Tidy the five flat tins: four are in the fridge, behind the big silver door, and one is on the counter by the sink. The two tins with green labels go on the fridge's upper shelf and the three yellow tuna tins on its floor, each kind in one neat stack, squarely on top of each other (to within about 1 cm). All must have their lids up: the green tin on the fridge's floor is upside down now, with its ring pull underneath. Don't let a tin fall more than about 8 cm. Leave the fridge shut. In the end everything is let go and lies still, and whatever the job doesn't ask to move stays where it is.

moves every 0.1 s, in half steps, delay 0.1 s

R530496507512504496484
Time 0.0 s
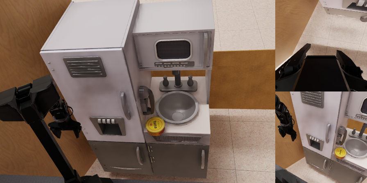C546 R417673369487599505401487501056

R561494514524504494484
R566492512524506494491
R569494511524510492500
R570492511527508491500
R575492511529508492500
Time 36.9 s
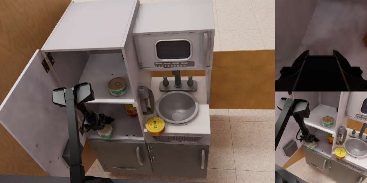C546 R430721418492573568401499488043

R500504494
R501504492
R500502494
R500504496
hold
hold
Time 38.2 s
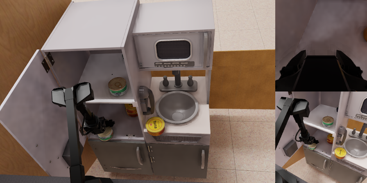C546 R431721413491573568401500488056

R501500496
R501496513
R502492529502502501500
R503470520
R503448514
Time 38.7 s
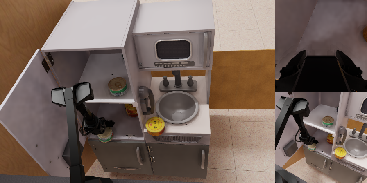C546 R431720414491572569401500488056

R505452508507510509500
R508468501513516518500
R513480488517520523500
R517484478516524525500
R519492466513524528500
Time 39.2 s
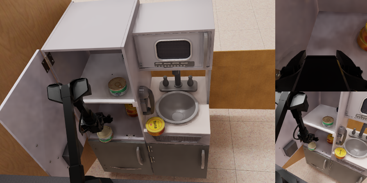C546 R431711414490563577401488496056

R520498458512524530500
R525498456511524528500
R525498456511526528500
R524500458510526531500
R520502456510524531500
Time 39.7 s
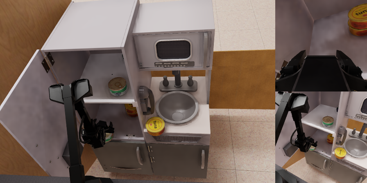C546 R434708404490549586409461512056

R514510456510522531500
R509516459507520533500
R505520470506516534500
R501520481508516535500
R497524484508516535500
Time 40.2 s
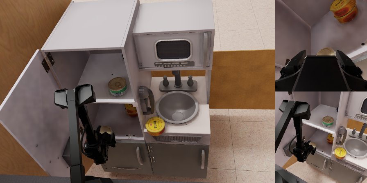C546 R436710395493539592428434522056

R494526487508514535500
R492528493508512535500
R491528495508512535500
R491526497509512538500
R490524498509512538500
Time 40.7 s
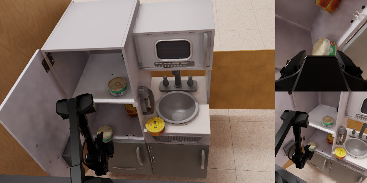C546 R435717391493531595457413525056

R493524502508512537500
R493520506509510538500
R497516509510512536500
R498512510510512536500
R498506516509508522500
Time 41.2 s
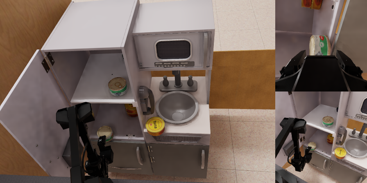C546 R433721391494522597491403522056

R503504520506504507500
R505502521506504502500
R504502518
R504502518504502501500
R506502519506504502500
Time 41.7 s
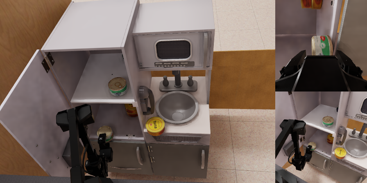C546 R433721395495516599498401516056

R506504517503504503500
R507504511
R506502507
R507504505
R509504505
R506502507
R506502507
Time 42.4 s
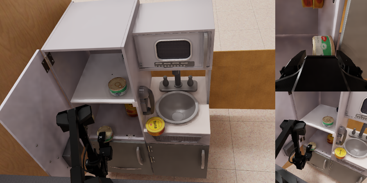C546 R432721397495514599498401514056

R506504502
R506502502
R505502504
R503500503
R503500503500502500460
R504502501500502500460
R502498501502500501460
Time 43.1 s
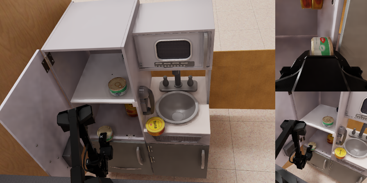C546 R433722397496514599499401514040

R500498500502500501464
R498500499500500500464
R500500500500500500464
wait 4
R496492494498498493490
R491482490496494488490
R492474480491494478490
R493466474488492470490
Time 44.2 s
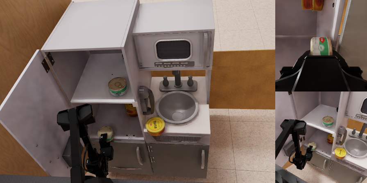C546 R434721395496517598493402517038

R494458481489492466490
R493458485491492462490
R496454488492492463490
R497454486492492465490
R500452487492492465490
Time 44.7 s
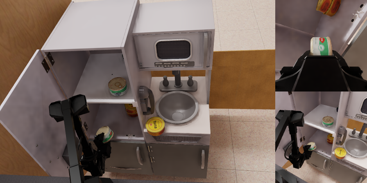C546 R435712390500527596461411525038

R500448487492490463490
R504444489492492463490
R506444489492494463490
R508442490494494464490
R509442488494492464490
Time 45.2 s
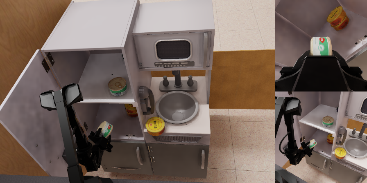C546 R438700387506534594432433529038

R507442486494492464490
R509444486494494464490
R510444485496492464490
R507442481497490463490
R510442480498492461490
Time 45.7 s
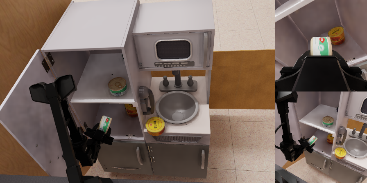C546 R442687384514535593411463527038

R510444480501492464490
R508446479501492464490
R510446480501492464490
R511446483502492465490
R514450484501494462490
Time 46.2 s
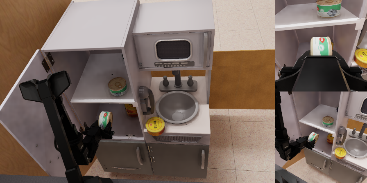C546 R446674379521532593403497523038

R515450488503496463490
R513450494506494466490
R511452498507494464490
R512452502507494464490
R510454508508494467490
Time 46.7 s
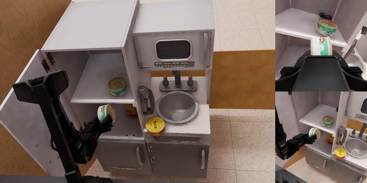C546 R449664377525523594406530518038

R514454509508496467490
R512454515509494465490
R512452519511494464490
R511456521510494463490
R511458523510494463490
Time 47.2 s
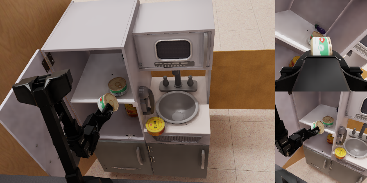C546 R452654380526511596421560514038

R511460528510496463490
R512466526507496464490
R509472527506494466490
R511478528504494467490
R510486529502494465490
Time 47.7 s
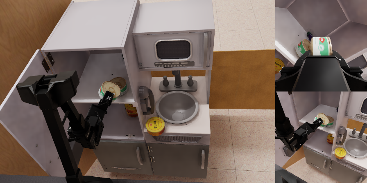C546 R455647387522499598445582513038

R510492531501494462490
R511500534499494463490
R511504534499492463490
R510510531498492465490
R509512527497496469490
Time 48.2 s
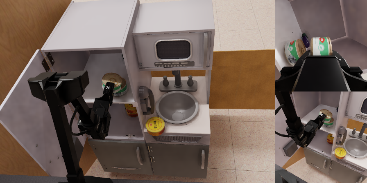C546 R457647395514493599475596510038

R505508521498496478490
R500508511499496485490
R500510506501500485490
R498510506502500488490
R496506505503498491490
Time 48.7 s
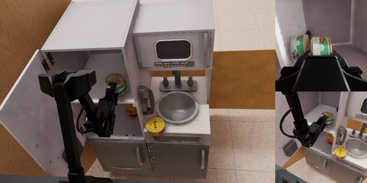C546 R458651398511495599492600506038

R496506505503498491490
R496508505502500490490
R497504503501500492490
R495500502
R496498500
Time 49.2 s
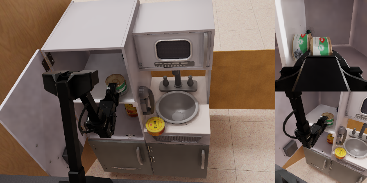C546 R458652399511493599500600507038

R496498500
R496498500
R496498500
R496498500
hold
R497498501502500501520
R500500500502500501520
R500498500502500501516
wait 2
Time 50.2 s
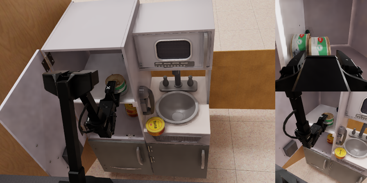C546 R458652399511492599500600508055

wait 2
R501500485
R502500471498500499500
R497500467
R495500466
R502494477497494501500
